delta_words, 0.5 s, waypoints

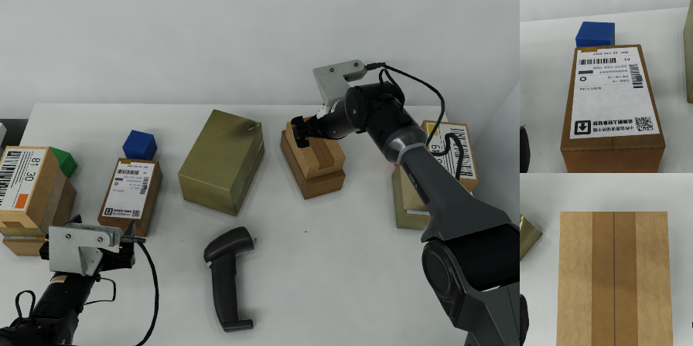R 133 632 518, -17 87 47, 95 1 32, 93. L -251 669 328, 9 37 93, 100 1 -10, 93. Camera 779, 2 83 55, 100 -3 0

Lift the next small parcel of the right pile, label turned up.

R left 4 down 30 away 20 tipaway 1 cw 1 open 1 L right 0 open 1
